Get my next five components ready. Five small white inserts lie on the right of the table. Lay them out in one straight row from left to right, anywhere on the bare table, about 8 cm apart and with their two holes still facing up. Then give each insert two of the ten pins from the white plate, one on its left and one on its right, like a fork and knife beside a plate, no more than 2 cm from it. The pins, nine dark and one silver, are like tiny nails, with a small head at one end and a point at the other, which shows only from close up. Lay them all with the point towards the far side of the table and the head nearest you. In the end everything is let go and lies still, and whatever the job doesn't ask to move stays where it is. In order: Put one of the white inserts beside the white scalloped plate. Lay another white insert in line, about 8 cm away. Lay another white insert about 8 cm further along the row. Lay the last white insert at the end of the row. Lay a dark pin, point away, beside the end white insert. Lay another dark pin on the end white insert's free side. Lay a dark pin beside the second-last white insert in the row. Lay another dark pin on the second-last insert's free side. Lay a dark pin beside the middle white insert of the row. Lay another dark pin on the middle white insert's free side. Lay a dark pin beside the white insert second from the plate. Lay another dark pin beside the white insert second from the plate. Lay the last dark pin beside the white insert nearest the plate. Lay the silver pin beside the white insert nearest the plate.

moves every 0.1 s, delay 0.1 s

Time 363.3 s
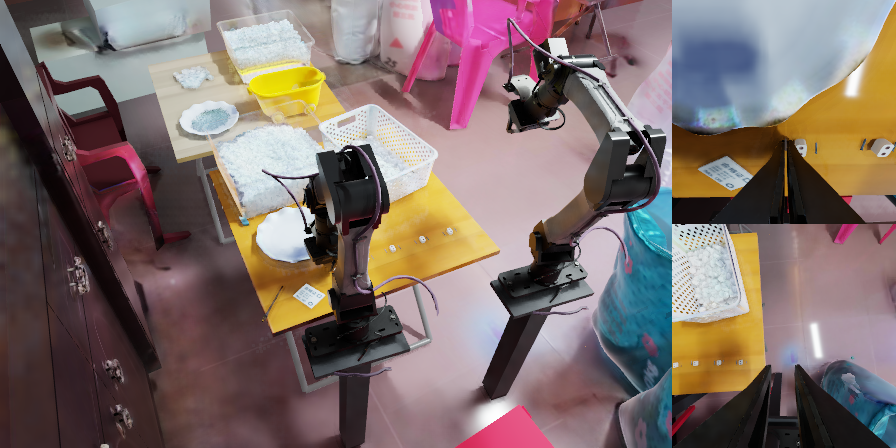C546 R606685505483588545594500535023 L497747449501600500592500538003

L494478517508500503500
L496479511505500502500
L498483503501500501500
L505481493500501501500
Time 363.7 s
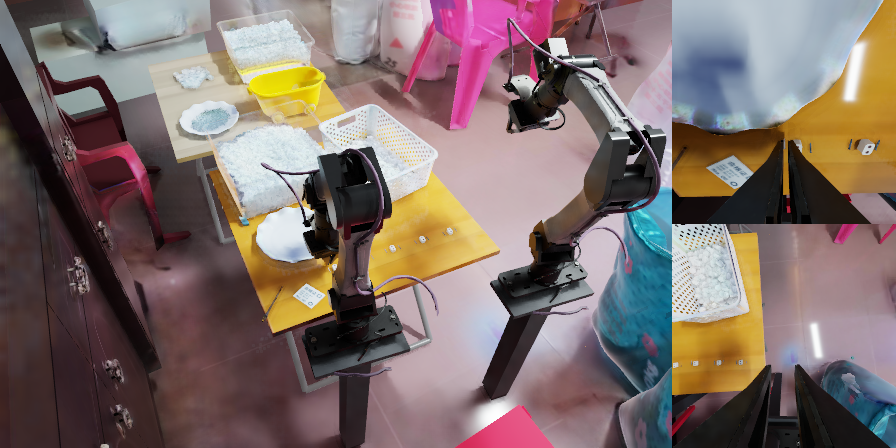C546 R606685505483588545594500535023 L496743451499600505592499538004

L510474490
L520466497505502503500
L527463501507501503500
L537463506509500504540
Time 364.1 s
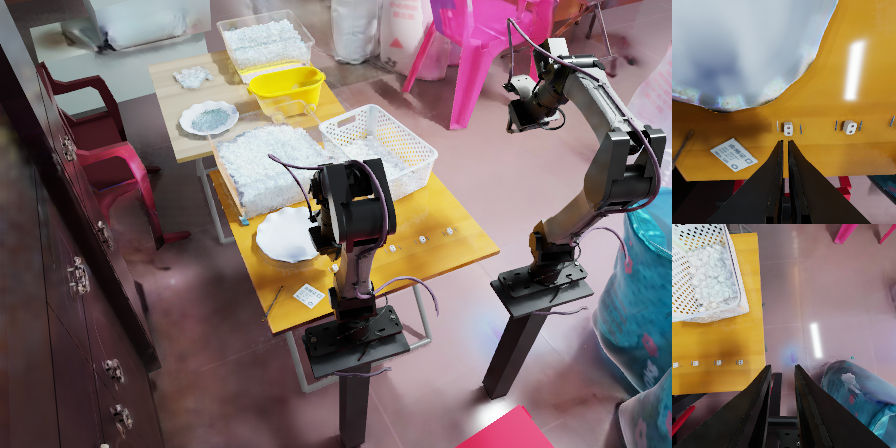C546 R606685505483588545594500535023 L501737450498600507594500535004

L541462509510498504540
L540465510509497504540
L536468510509494503540
L526474508508493503536
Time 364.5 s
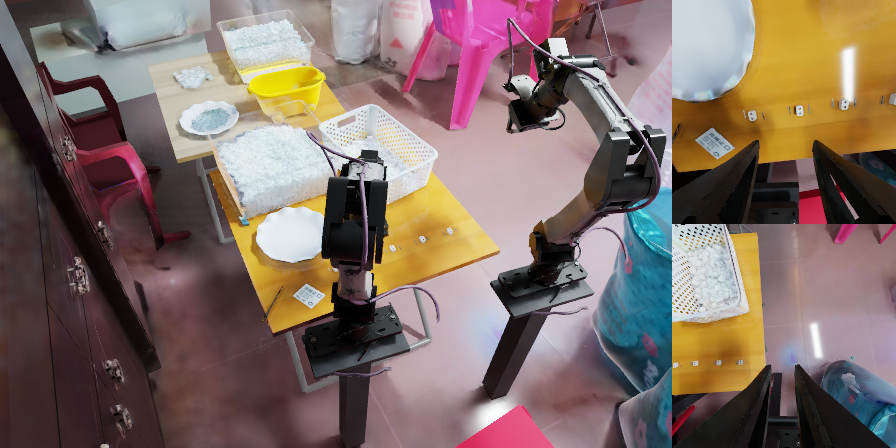C546 R606685505483588545594500535023 L516727452496599516596499528064

L522478507508493503516
L518480508508494503500
L516481509508495503500
L512483509508495502500
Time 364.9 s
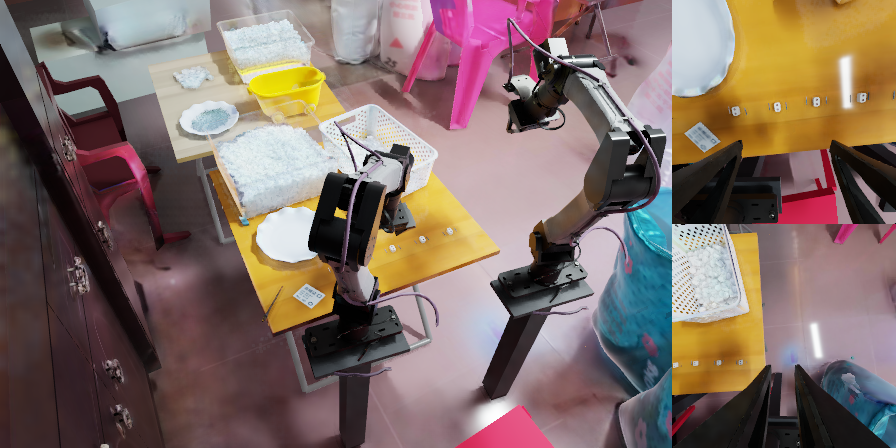C546 R606685505483588545594500535023 L525722453494597521596500529089

L509486508507496503500
L507487507506497503500
L506488508506498502500
L505488508506498502500
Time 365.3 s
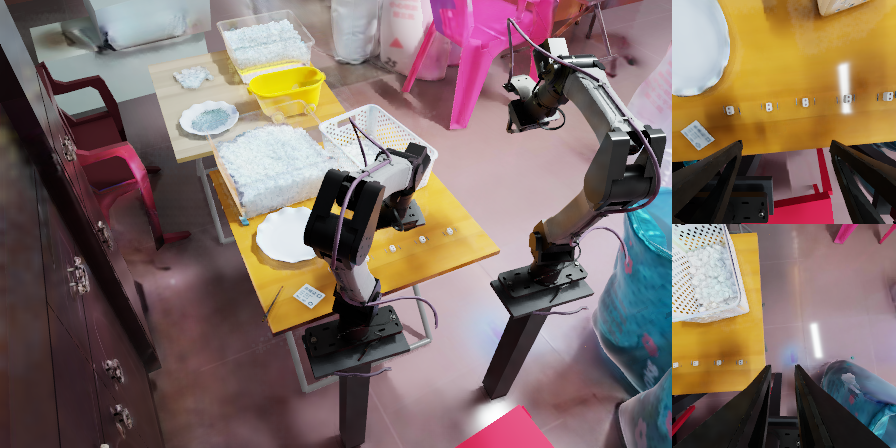C546 R606685505483588545594500535023 L530720454491596525595501530089

L505488508506498502500
L507488509506498502500
L506488509506498501500
L502490507505498501500
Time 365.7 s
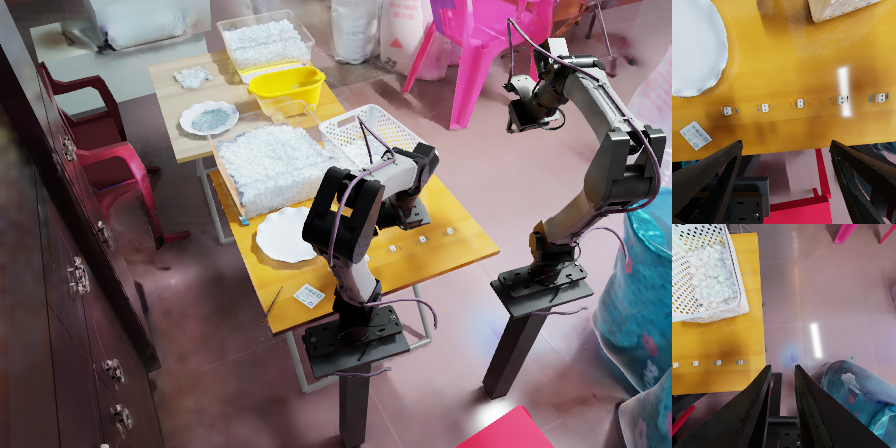C546 R606685505483588545594500535023 L532719455490596528595501530089

L500491507504499501500
L499491507504499501500
L500491506504499501500
L500491506504499501500
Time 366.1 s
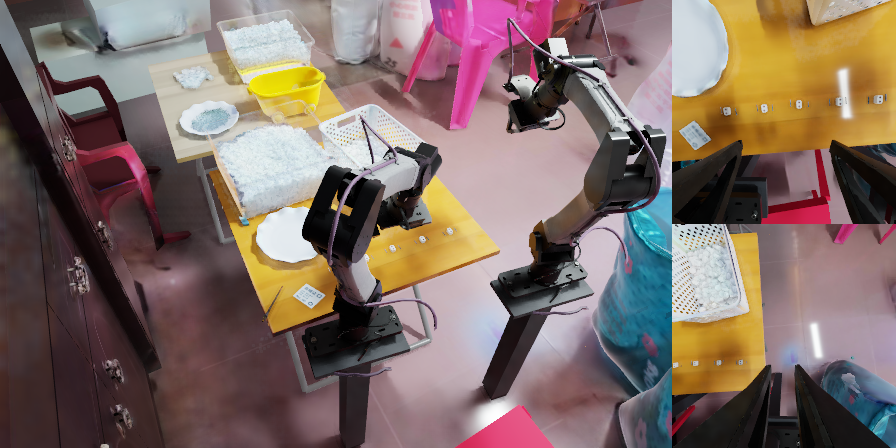C546 R606685505483588545594500535023 L532719455489595529595501531089

L500491506503499500500
L499493505
L499496503
L499499500
